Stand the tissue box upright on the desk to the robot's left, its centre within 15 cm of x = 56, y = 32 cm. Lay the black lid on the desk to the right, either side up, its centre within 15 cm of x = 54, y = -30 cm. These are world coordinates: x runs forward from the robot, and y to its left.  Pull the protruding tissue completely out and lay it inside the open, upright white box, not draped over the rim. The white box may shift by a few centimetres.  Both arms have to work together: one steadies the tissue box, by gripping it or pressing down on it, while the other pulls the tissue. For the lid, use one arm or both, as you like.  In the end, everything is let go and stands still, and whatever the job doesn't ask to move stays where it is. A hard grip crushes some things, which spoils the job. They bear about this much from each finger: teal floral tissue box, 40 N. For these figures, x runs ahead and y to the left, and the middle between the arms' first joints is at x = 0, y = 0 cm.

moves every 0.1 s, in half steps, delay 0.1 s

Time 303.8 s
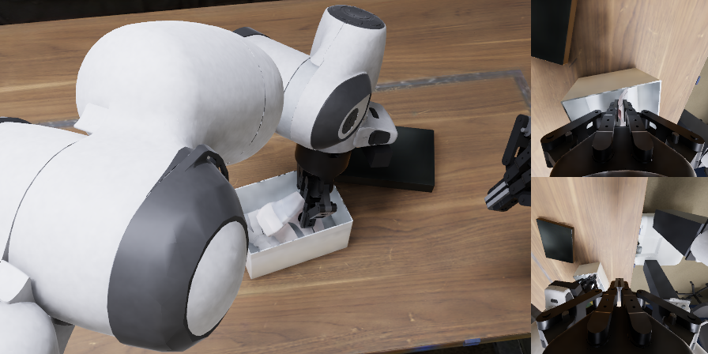C556 R565657354458591494515500401001e605562244 L515709378487597477522480404008e471586304

L498496498
L498498498
L498498498
L498498498
L498498498
L498498498
L498498498
L498498498498502500526
L499498496498502500526
L498498498498502500525
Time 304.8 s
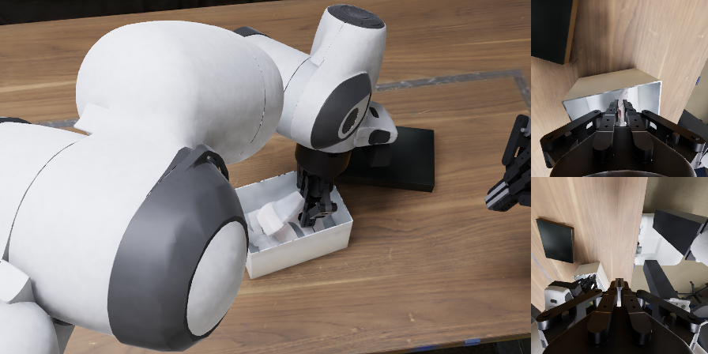C556 R565657354458591493515500401001e605562244 L515709378487597477522481404013e471586304

L498498498498502500516
L498498498498502500507
L498498498
L499498496
L498498498
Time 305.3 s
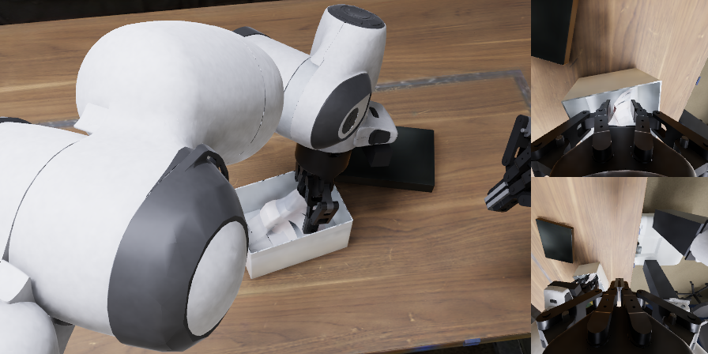C556 R565657354458591493515499401001e605562244 L515709378487597477522481404034e471586304

L498498498
hold
hold
hold
hold
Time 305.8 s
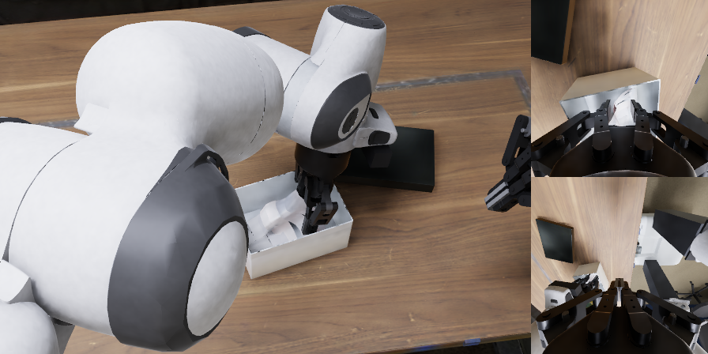C556 R565657354458591493515499401001e605562244 L514709378487596477521480404034e471586304

hold
L503482505
L505466507
L508442513
L512426516
L514414514
L515412512
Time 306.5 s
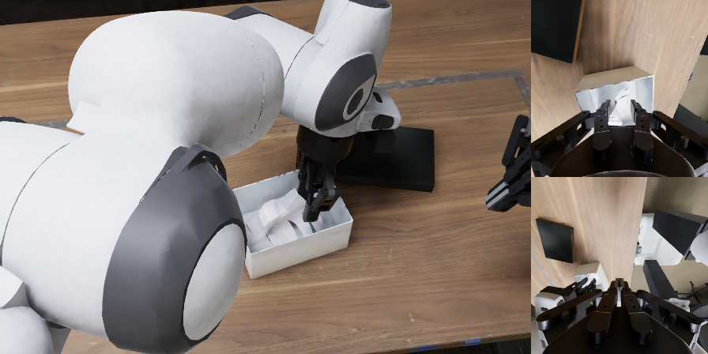C556 R565657354458591493515499401001e605562244 L515702380486596477521480404034e470584303

L513412506
L512414502
L510418497
L509420495
L509436493
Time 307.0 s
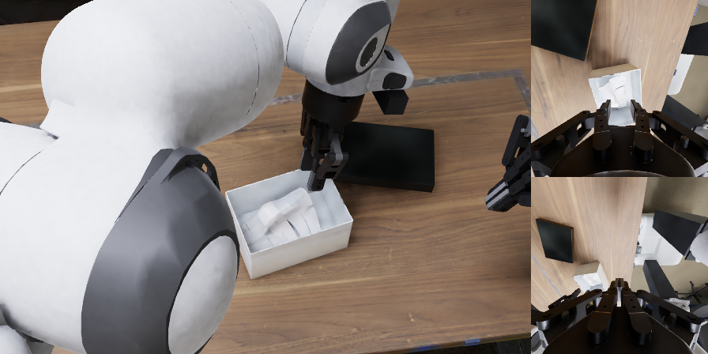C556 R565657354458591493515499401001e605562244 L515685382485596478521481404034e470580299

L509450493
L509472493
L509490493
L509500495
L509504495
